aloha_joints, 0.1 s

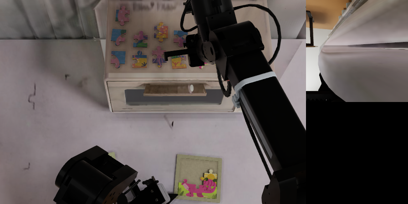R joints 15 119 110 -51 2 8, 503 -113 248, 48 8 -87, -13 99 2, 6. L joints -39 150 31 95 25 14, 262 -50 12, 40 -84 -37, 90 43 1, 0. Camera 7 3 1112, 41 -1 -91, -3 -100 0
[-0.681, 2.612, 0.543, 1.656, 0.438, 0.247, 0.00, 0.259, 2.069, 1.927, -0.896, 0.038, 0.131, 0.07]

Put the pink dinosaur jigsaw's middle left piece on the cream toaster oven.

[-0.684, 2.617, 0.542, 1.640, 0.425, 0.244, 0.00, 0.262, 2.214, 2.128, -0.968, 0.119, 0.229, 0.00]
